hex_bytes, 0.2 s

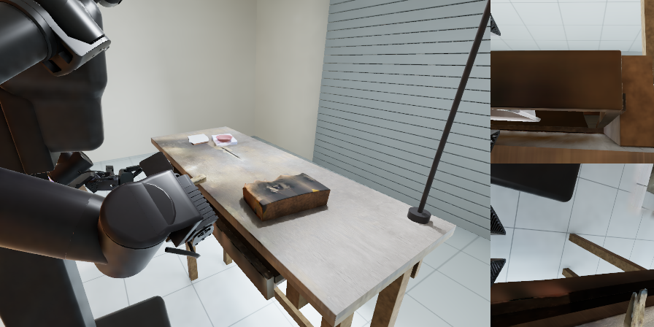R -128 380 498, -15 72 67, 80 -32 51, 21. L -367 478 997, 83 20 53, 17 -98 11, 81. Camera 390, 0 38 93, 100 0 0

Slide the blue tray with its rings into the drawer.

800800800800800800C928037FD7CC800800800381
